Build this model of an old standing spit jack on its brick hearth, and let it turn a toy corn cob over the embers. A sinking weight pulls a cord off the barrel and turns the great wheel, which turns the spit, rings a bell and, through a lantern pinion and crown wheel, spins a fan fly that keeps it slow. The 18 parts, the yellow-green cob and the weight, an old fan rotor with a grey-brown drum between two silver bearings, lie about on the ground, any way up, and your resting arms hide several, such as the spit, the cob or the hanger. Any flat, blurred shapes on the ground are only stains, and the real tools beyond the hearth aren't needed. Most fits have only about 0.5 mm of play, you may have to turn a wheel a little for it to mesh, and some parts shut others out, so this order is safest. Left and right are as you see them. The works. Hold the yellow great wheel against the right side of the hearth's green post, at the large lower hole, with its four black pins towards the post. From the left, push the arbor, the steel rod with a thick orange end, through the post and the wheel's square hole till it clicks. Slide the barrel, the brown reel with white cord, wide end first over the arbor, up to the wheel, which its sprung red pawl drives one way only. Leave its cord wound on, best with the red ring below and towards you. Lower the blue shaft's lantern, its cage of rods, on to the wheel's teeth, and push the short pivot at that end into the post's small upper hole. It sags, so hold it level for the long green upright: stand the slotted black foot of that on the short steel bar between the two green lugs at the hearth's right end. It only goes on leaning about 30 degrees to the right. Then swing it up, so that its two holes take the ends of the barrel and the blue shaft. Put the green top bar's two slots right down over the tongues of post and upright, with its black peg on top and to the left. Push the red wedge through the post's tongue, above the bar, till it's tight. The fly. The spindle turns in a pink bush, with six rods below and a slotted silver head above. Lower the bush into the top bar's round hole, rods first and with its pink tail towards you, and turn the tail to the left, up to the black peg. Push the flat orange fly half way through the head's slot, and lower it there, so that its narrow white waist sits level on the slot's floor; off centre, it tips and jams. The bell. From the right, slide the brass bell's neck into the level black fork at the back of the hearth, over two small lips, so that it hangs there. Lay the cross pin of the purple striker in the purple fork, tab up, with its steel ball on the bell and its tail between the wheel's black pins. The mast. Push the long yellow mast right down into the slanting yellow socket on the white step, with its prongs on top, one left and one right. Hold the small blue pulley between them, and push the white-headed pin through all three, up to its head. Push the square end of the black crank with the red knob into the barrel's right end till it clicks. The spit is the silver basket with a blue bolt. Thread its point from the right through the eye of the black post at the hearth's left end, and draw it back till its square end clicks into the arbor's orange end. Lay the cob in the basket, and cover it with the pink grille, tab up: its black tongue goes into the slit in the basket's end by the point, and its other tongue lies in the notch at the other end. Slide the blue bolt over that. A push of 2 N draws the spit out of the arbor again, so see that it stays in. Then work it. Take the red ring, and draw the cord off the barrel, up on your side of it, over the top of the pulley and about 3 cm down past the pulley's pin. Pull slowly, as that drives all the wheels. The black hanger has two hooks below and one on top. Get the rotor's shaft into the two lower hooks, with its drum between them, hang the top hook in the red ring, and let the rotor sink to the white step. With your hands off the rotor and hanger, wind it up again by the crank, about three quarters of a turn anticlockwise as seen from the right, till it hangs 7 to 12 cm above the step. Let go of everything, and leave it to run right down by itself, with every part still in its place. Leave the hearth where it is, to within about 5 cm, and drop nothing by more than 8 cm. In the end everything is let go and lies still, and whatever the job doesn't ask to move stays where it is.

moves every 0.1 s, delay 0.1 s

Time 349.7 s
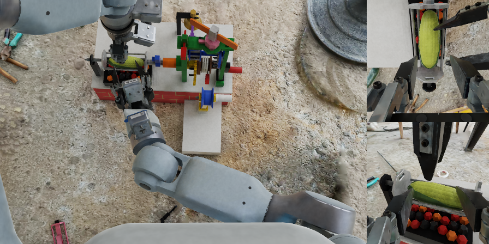C575 R464744347468532589594500534049e571704248 L465735351488599501496500400043e430596300

R503502487505494487463e513495509 L476477489499506499524
R502501497504496491472e509495512 L483487489499504499517
R502499501505496491490 L486494483498508498505
R502500500506495488500 L484497474497514497500
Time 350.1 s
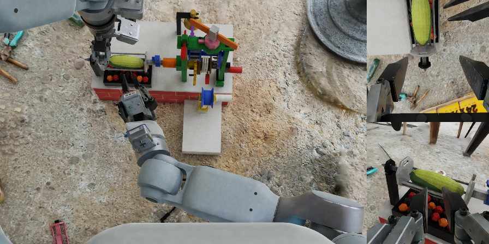C575 R465744345467530589590483539017e575703249 L458729345491600500485499401063e423589296

R504503500504496490500 L483497476497510498500
R503502500504497491500 L485499475497510498500
R503501500505496488500 L484500471497514497500
R503502500505496489500 L484501473498511497500
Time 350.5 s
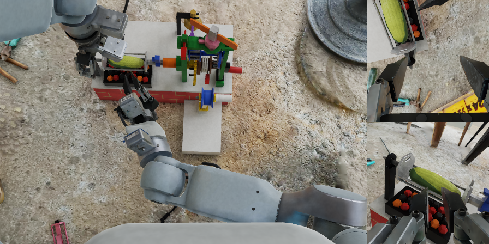C575 R466745344467529590585469542017e576702252 L452729335494600498470496405063e417586291

R503502501505496490500 L486504473498510497500e478498488
R503503500505496489500 L485506470497512497500
R504503501504496490500 L486508468497511497500
R504502501504496490500 L486509469498511498500
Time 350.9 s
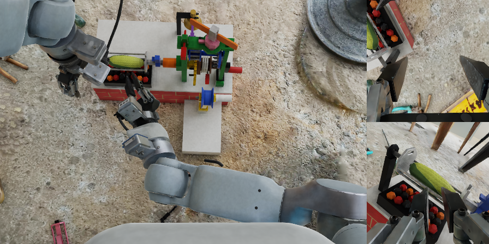C575 R468746345466528590577453544017e579700255 L445731323498600496453495412063e409585286

R503502500505495489500 L486511467497511498500
R502502499505495489500 L485513465497511497500e481505489
R502502500505496489500 L486515467497511497500e480508489
R502502500505496489500 L487516466497510497500
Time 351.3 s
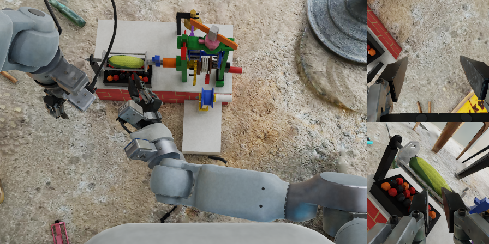C575 R469746344465527590567440544017e580698258 L440735312500600493441495419063e403586282

R503503500504495489500 L488516466497510497500
R504503500504495489500 L487518465497509498500
R503501500505496490500 L488520466497509498500
R501501499505496490500 L489520466497509498500
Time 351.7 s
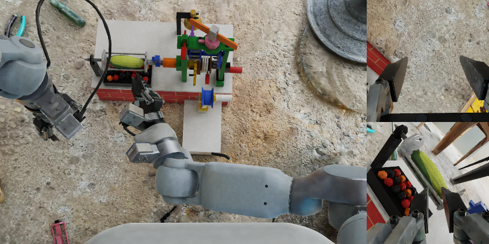C575 R470747344463526589555428543017e582696262 L435742299503600490430495429063e398588279

R501502500503497493500 L493513478498505499500
R503502501503497493500 L494513478498504498500e491510497
R503502500504496491500 L492517475498507498500e489513496
R503503500504496489500 L489521465497508498500
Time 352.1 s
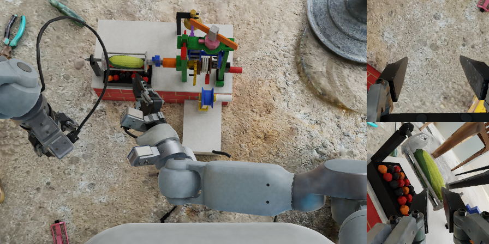C575 R471748344462525589542419541017e583694264 L431749289504599488423495437063e395592278

R501502500502497493500 L494513478498505498500
R501500500503497494500 L494514478498504499500
R502501500504496491500 L492518476498506498500
R502502499505496489500 L489522466497507498500
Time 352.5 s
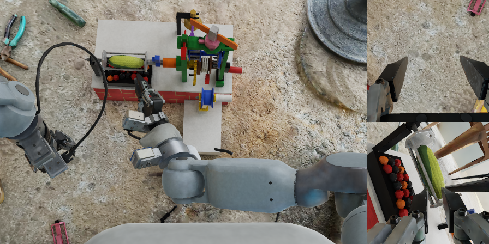C575 R472748344461525589530413538017e584692267 L428755280505599486417496444063e393597278

R501501500503497494500 L493514478498504499500
R501502499502497494500e502493510 L494514479498504499500
R503502500504496491500 L492519477499506499500
R503501500505496489500 L488524468498507499500
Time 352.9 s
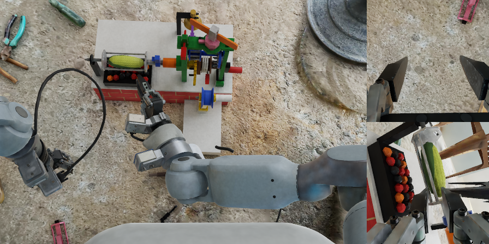C575 R473748344460524588521409535017e585690270 L426760272506599484414497449063e392601279

R501501500503497493500 L493515480498504499500
R501501500503497494500 L492515481498503499500e494515498
R502501500504496491500 L491520479499506499500e493520497
R504502500504496488500 L490524469498506499500
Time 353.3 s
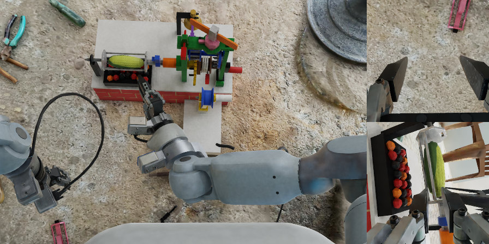C575 R474750344458524587510405531017e582684278 L423767263506598482410497456063e391607279

R501499501503498491500e462450561 L495515482499503499500
R498494502504497493500e472466538 L493515482498503499500
R500497502503497497500 L491520479499506499500
L489523473498506499500
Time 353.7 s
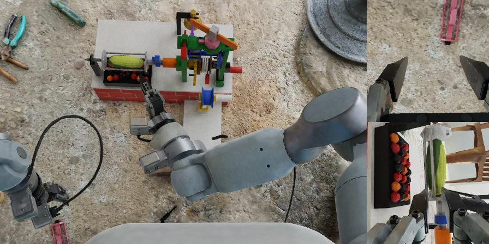C575 R474749344458525587502404528017e575673291 L421775254507598480407499463063e389615279

L493515480498504500500e497517498
L493513485499503500500e496514497
Re495496504 L496513488500503499500
Re494496504 L494512486499503499500
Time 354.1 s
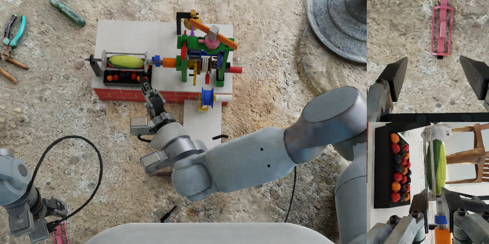C575 R474750344458525587503404529017e574672292 L419780248507597478405500468063e389621279

L495510489
L496508492500502500500
L497507493
L498506494499502500500
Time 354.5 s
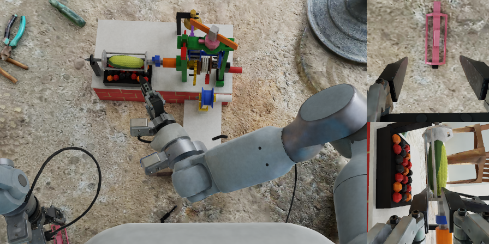C575 R474749344458525587503404528017e573671292 L418783245507597478405500470063e389624279

L497505494
L497505495500502499500e498506498
L497506494
Re496497503 L498504496
